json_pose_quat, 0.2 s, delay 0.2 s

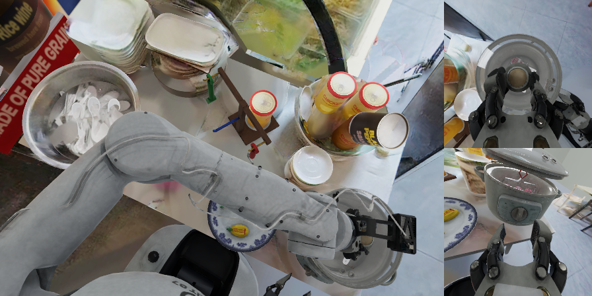R 208 -239 91, 95 -28 -12, -24 -94 26, 55. L 377 -283 224, 25 -66 -71, -94 -35 -1, 46. Camera 240 13 891, 23 13 -96, 49 -87 0
{"right": {"position": [0.208, -0.239, 0.091], "rotation": [0.177, 0.749, -0.008, 0.638], "gripper": 0.055}, "left": {"position": [0.377, -0.283, 0.224], "rotation": [0.215, 0.758, -0.529, 0.315], "gripper": 0.046}}

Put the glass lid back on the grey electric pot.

{"right": {"position": [0.208, -0.240, 0.091], "rotation": [0.177, 0.749, -0.008, 0.639], "gripper": 0.056}, "left": {"position": [0.377, -0.289, 0.226], "rotation": [0.217, 0.757, -0.528, 0.318], "gripper": 0.000}}
